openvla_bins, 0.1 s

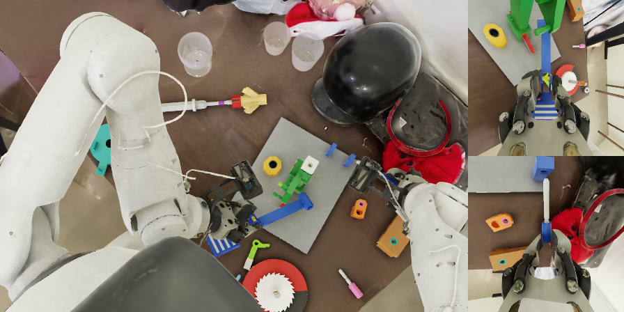R 344 58 1206, -8 -19 98, 50 -86 -12, 15. L 35 134 1136, 69 13 71, 43 72 -55, 22. Camera 1264, 0 -17 -98

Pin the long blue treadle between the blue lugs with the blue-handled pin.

128 128 128 128 128 128 0 135 131 126 128 129 125 0
